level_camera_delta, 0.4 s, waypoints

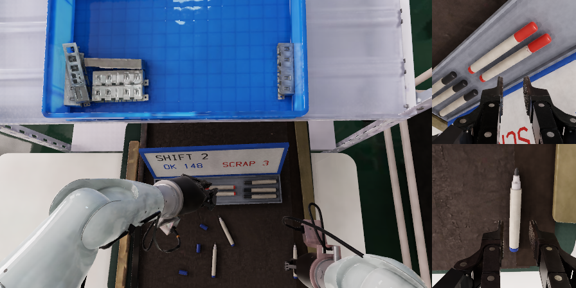R 190 798 -152, -1 100 -9, 100 1 -4, 23. L -46 751 48, 32 94 13, -73 16 66, 18. Camera 871, -4 97 22, 100 5 0

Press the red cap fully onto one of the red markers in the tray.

R500500500500500500501 L502508501517549505499
